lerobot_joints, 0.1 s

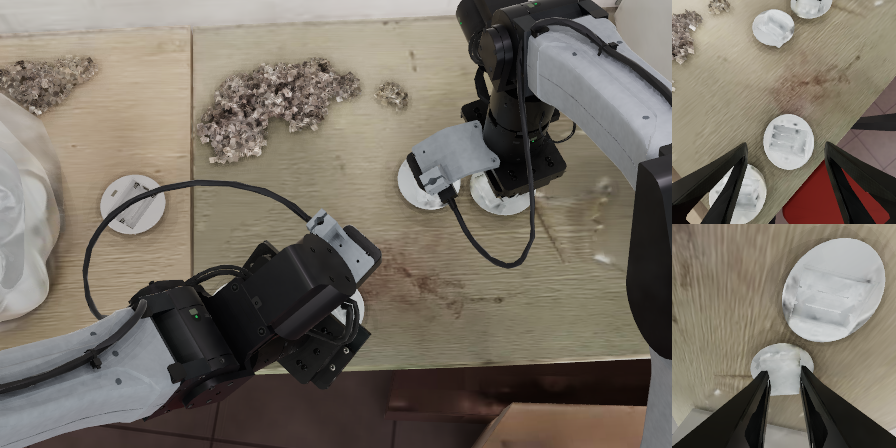R joints 17 121 90 -64 3 -94, 363 -199 25, -7 -7 -100, 93 36 -9, 34. L joints -58 93 49 -14 -8 -13, 221 -10 51, 40 -37 -83, -68 -73 0, 81. Camera -1 -12 839, 36 -1 -93, 0 -100 1
{"right_j1.pos": 16.8, "right_j2.pos": 121.0, "right_j3.pos": 90.2, "right_j4.pos": -64.0, "right_j5.pos": 2.6, "right_j6.pos": -94.4, "right_grip.pos": 35, "left_j1.pos": -58.1, "left_j2.pos": 92.7, "left_j3.pos": 49.3, "left_j4.pos": -14.3, "left_j5.pos": -8.5, "left_j6.pos": -12.8, "left_grip.pos": 82}

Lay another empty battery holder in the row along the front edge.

{"right_j1.pos": 16.7, "right_j2.pos": 119.1, "right_j3.pos": 91.5, "right_j4.pos": -64.4, "right_j5.pos": 2.8, "right_j6.pos": -94.7, "right_grip.pos": 24, "left_j1.pos": -58.1, "left_j2.pos": 92.7, "left_j3.pos": 49.3, "left_j4.pos": -14.3, "left_j5.pos": -8.5, "left_j6.pos": -12.8, "left_grip.pos": 83}
